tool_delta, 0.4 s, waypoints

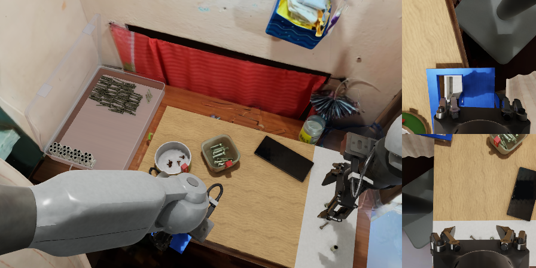R 270 713 248, -16 99 5, 29 1 96, 79. L -74 828 205, -10 99 7, -54 0 -84, 59. Camera 896, 0 86 51, 100 0 0

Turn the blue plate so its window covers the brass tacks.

R500500500500500500501 L499500493500500500459
